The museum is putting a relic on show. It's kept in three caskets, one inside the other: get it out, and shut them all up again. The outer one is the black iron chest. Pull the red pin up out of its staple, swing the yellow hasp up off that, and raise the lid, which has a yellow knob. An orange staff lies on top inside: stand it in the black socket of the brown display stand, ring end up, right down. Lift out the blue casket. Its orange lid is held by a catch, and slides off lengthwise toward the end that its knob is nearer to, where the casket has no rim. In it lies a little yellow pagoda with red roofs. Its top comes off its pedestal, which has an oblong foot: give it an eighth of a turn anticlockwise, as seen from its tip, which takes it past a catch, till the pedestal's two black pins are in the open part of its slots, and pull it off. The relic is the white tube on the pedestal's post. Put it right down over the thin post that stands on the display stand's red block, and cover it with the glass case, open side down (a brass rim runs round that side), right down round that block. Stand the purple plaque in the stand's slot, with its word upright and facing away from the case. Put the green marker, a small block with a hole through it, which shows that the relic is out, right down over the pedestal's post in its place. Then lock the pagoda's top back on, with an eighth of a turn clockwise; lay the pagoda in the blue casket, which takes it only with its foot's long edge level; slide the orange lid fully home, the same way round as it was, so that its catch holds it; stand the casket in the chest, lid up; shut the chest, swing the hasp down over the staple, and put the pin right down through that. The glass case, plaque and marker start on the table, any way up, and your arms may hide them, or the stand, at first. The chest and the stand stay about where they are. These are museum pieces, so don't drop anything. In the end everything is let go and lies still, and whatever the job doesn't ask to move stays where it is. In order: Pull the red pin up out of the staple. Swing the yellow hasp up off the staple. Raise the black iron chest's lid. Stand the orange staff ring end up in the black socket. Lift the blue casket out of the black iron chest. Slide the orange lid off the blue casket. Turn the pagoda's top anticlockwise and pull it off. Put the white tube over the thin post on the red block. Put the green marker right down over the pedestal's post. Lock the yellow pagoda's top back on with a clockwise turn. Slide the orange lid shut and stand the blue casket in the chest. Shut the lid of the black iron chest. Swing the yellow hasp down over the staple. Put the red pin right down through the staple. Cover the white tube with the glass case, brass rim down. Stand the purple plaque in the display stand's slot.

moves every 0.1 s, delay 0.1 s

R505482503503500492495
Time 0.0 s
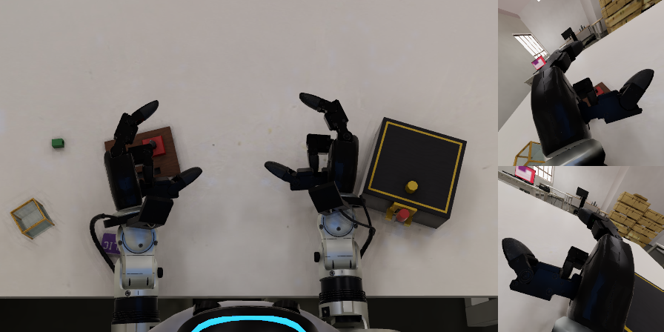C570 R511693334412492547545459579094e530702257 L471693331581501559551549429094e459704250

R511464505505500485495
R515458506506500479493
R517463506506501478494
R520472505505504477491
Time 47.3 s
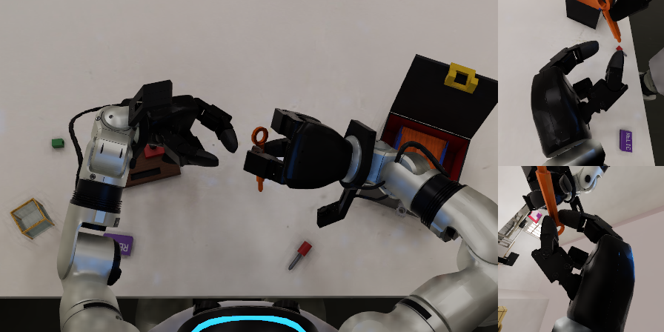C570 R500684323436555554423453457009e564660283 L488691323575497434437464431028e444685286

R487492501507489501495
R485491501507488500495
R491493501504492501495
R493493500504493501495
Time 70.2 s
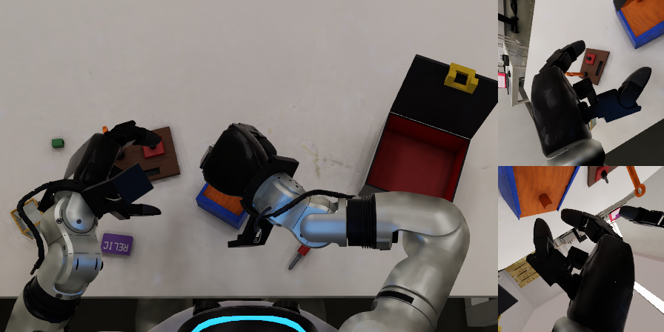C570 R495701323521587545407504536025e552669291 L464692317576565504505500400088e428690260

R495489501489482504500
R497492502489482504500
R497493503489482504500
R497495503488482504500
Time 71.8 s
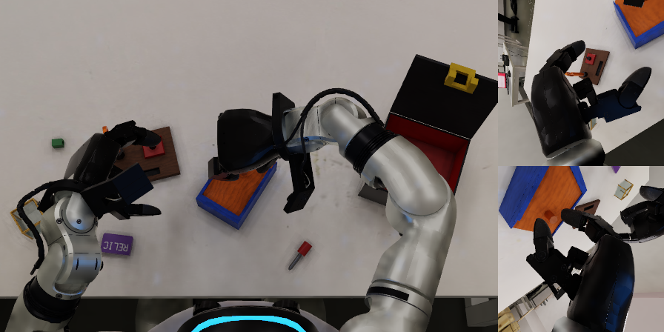C570 R496705323499599511404502473025e545660297 L464692317576565504505500400088e428690260

R496493504501501503500
R496494503501501503500
R497496501
R498497501
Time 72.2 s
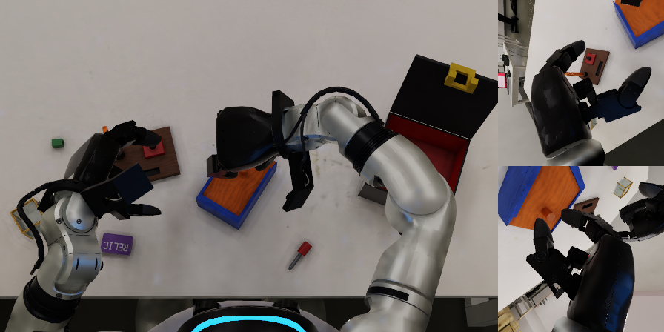C570 R495704324498599512404501474025e545659297 L464692317576565504505500400088e428690260

R499497501
hold
hold
hold
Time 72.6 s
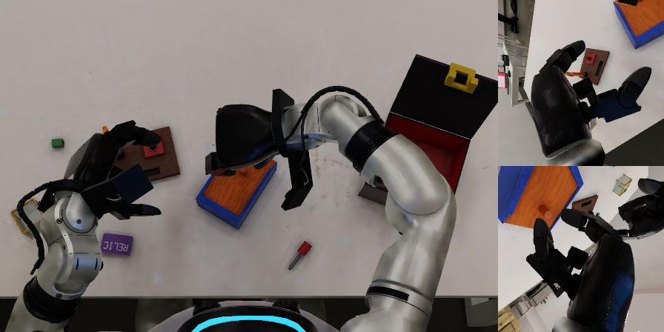C570 R495703324497599513403500474025e545659297 L464692317576565504505500400088e428690260

hold
R499506501
R499510502500501500500
R500513503500502499500
R501514502
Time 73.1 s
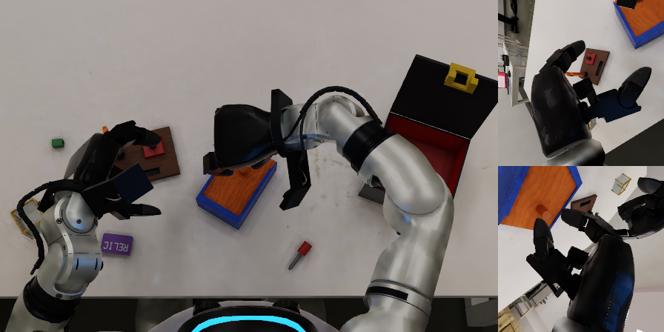C570 R494704324495599513403499474025e544660297 L464692317576565504505500400088e428690260

R501511501
R502511501
R502512500
R502513500
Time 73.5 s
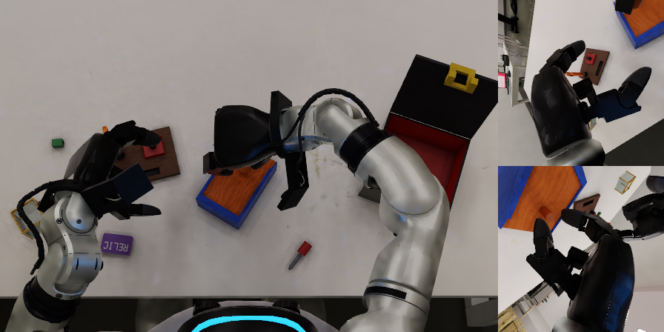C570 R493706325495599513403499476025e543661297 L464692317576565504505500400088e428690260

R502512500
R502509500499501499473
R502507499499501499473
R502505498499500499484
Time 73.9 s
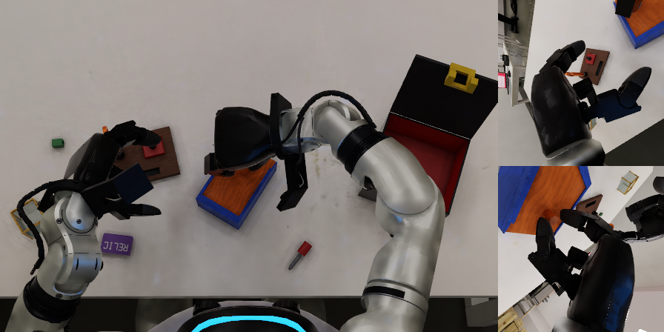C570 R493708326495599513403499476016e543662297 L464692317576565504505500400088e428690260

R501505498500500498493
R501505498500500498493
R502505498499500498493
R502505498
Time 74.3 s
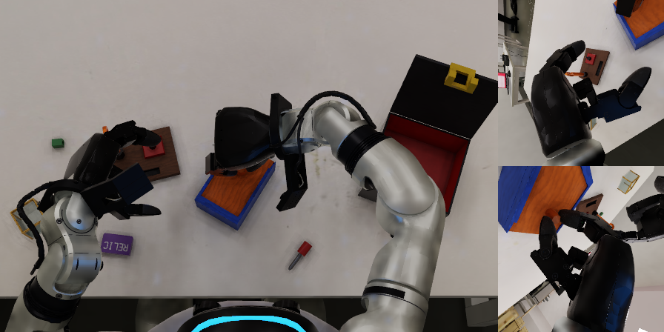C570 R493708326496599513403499477012e543662297 L464692317576565504505500400088e428690260

R502504498
R501504498
R501504498
R501504498
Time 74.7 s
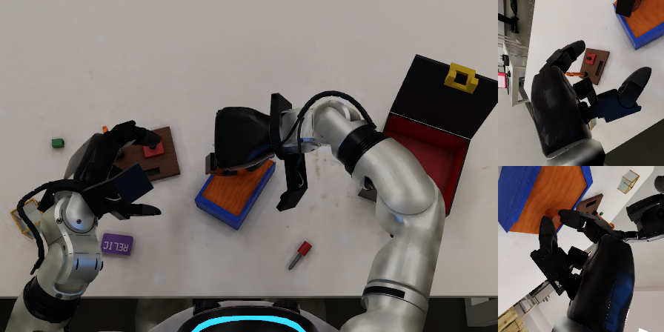C570 R493708326495599513403499477012e543662297 L464692317576565504505500400088e428690260

R501504498
R501504498
R501504498
R501497498500500499493 L507508500500492500500
R501489498500502499493 L515515500500485500500
R502482497499509499493 L519520500500480500500
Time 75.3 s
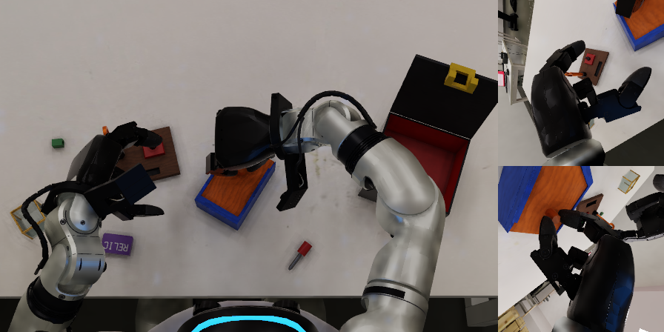C570 R494708325497599512403500477012e543662297 L466694317577564508510500401088e430691260

R499477498500514501493 L517519500501480501500
R495478499500513503493 L512514499501485502500
R493481499500514503493 L505506499501493502500
R495483500501518503493 L501501500501498502500
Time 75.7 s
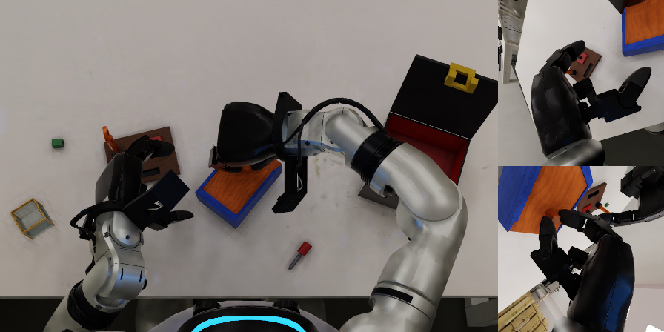C570 R495703325501599512400502492012e549660295 L472700317574564522530499405088e438697262

R497486500501522503493
R496489500502522503493
R496494501502522503493
R497497502502522502493
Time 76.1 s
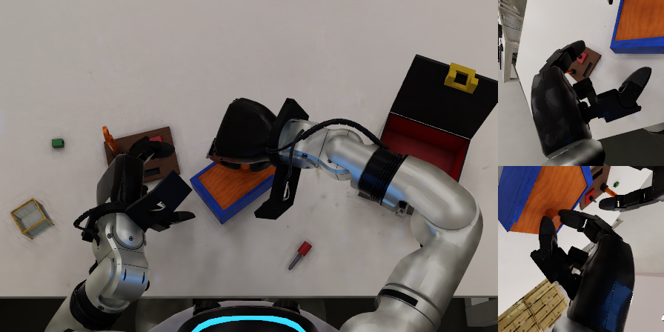C570 R495701324504599511401502517012e553661293 L472700317573564523531499405088e438697262

R498499503502518502493
R499500504503514502493 Le506504499
R498501503504510502493 Le507504498
R498502503504509501493
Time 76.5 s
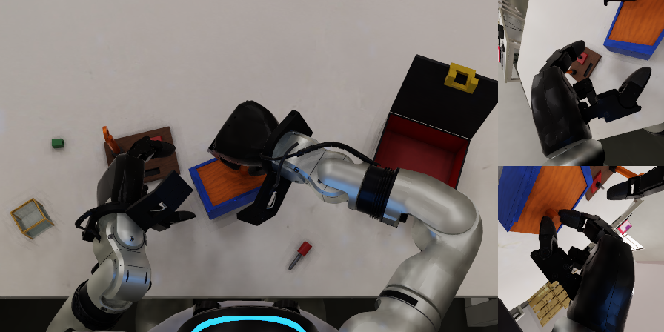C570 R496703324505600508407501538012e554664292 L472699317573564524531500405088e439697262

R498502503504508501493 L499502499
R498500503503505500493 L501502499
R498497503503502500493 L501501499
R498496502503500500493
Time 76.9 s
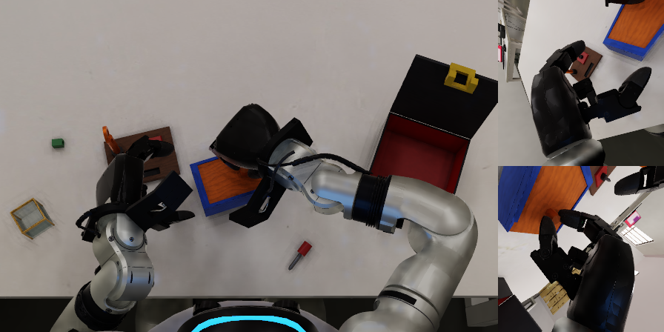C570 R496705324506599508411501546012e553666292 L472700317572565524531501405088e440698261

R498495502504499501493
R497495502504499501493
R498496502503499501493
R499497502
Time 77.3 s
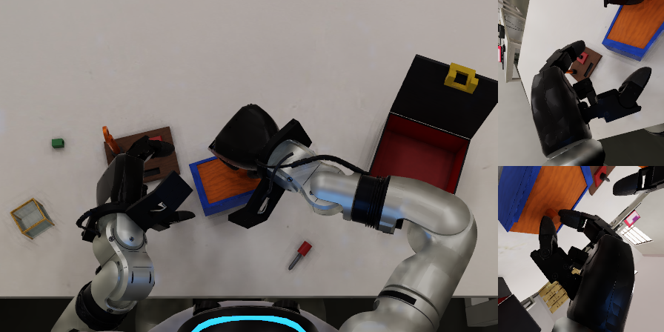C570 R495705325506599510411501546012e553666292 L472699317573565524531500405088e440698261

R499497501
R499498501
hold
hold
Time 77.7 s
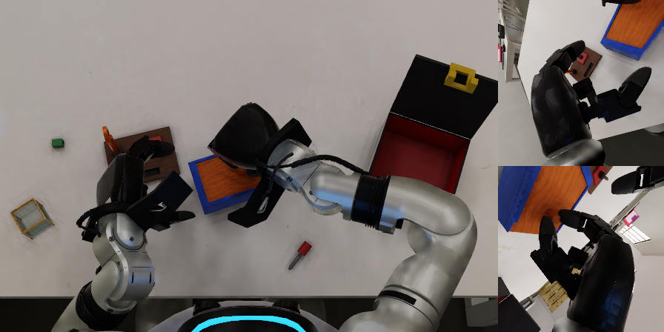C570 R495704325505599511411499546012e553666292 L472699317573565524531500405088e440698261

hold
R501505501500500501493 L505513502
R502509502500500502493 L509524503
R502511502 L509523504
R502509500 L508518504
R501508499 L509515504
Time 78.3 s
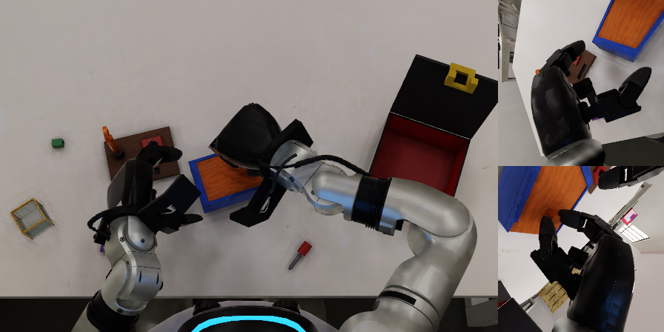C570 R495706326503599512411497546012e553667291 L474706317573565524532499405088e444701257

R501508499 L509515502
R501507499 L508513502
R501506499 L506508500
R500505498 L507506500
